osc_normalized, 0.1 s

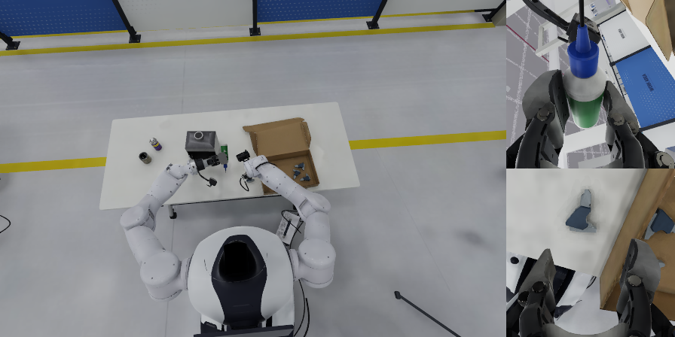R 471 -72 90, 20 8 -98, 37 -93 0, 70. L 530 61 215, 25 -97 -7, 41 17 -90, 36. Camera 2 -45 1335, 38 -3 -93, -8 -100 -1

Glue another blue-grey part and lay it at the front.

[0.008, -0.040, 0.015, -0.018, 0.000, 0.111, -0.18, 0.000, 0.000, 0.000, 0.000, 0.000, 0.000, 0.62]
